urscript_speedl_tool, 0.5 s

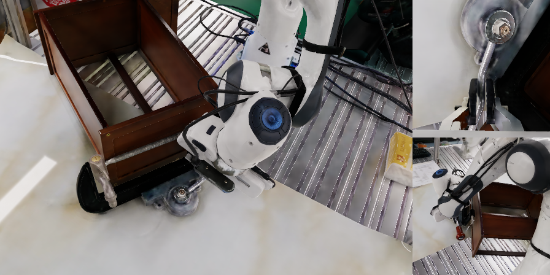R 86 731 458, -17 94 28, -84 -29 46, 8. Camera 776, 9 79 61, 99 -11 0

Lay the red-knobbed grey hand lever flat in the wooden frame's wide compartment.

speedl(in_tool([0.000, 0.000, -0.061, 0.00, 0.00, 0.00]), a=5)
rq_move(255)
